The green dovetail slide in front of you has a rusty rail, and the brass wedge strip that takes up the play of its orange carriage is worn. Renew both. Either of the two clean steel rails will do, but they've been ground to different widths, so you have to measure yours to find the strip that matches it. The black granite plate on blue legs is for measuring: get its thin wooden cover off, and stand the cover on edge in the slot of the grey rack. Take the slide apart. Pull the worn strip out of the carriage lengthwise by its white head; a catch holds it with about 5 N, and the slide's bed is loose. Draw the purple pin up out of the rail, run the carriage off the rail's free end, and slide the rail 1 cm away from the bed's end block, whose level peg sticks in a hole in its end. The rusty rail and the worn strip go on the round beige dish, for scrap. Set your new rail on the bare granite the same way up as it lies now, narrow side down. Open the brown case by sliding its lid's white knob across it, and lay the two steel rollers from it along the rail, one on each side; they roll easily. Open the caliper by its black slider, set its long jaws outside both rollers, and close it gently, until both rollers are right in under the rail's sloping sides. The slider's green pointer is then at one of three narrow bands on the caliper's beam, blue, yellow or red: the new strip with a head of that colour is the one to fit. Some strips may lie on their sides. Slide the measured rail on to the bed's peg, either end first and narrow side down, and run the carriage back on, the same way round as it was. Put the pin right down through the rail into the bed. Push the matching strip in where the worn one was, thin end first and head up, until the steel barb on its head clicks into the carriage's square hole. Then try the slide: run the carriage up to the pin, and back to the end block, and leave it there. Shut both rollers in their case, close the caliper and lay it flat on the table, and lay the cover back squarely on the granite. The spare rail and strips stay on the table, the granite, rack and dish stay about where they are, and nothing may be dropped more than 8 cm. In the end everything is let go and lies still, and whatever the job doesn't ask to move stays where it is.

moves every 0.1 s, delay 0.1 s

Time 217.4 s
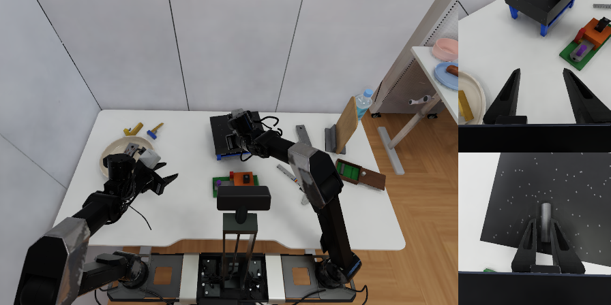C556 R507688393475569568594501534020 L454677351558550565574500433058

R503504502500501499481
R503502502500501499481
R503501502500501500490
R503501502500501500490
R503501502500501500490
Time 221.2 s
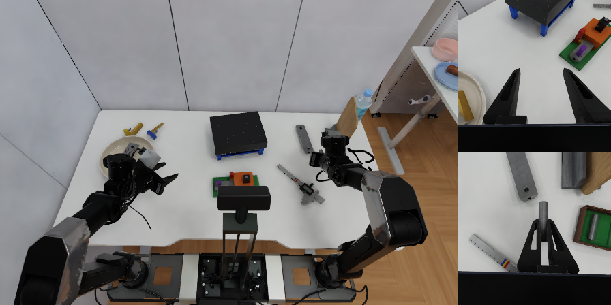C556 R587694374514570570598499481011 L454677351558550565574500433058

R535506491501507500490
R535507492501507500490
R535508492502507500490
R531508493501507500490
R528508493500506500490
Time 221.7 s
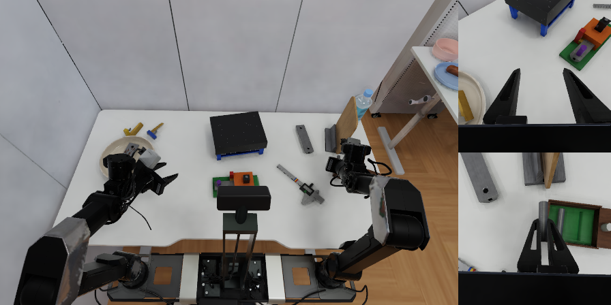C556 R604698370522569569595500470011 L454677351558550565574500433058

R524507495501505500490
R521506495501504500490
R515504497501503500490
R512502498
R510501499501502500490
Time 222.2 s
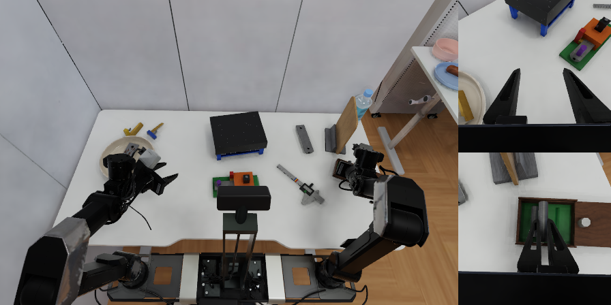C556 R613702367527570567593500463011 L454677351558550565574500433058

R509501499
R508501500
R508501500501501500490
R507501499
R507500500501502500490
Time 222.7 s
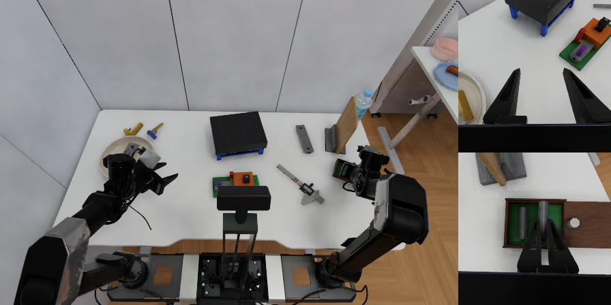C556 R618703366528570566592500460011 L454677351558550565574500433058

R505499500
R502498501
R500498502
R500497502
R500497502
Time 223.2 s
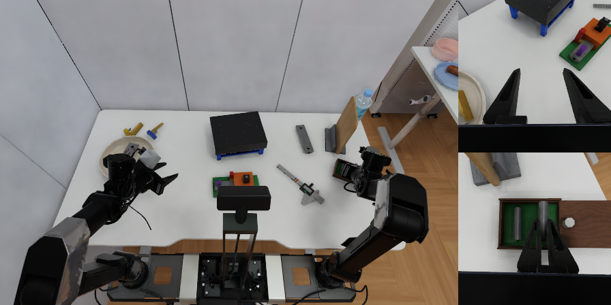C556 R620704366529570565591500459011 L454677351558550565574500433058

R500497502
R500498501
hold
R499504501
R499509501
R499512499
R498512498
R499509499
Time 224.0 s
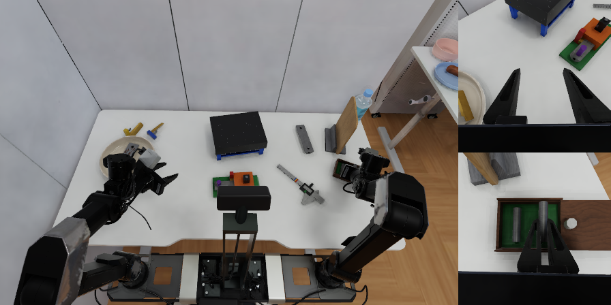C556 R620706366530569566591500459011 L454677351558550565574500433058

R499508500500499500490
R499509500
R498509500
R499506500499499500514
R499503500500499500509
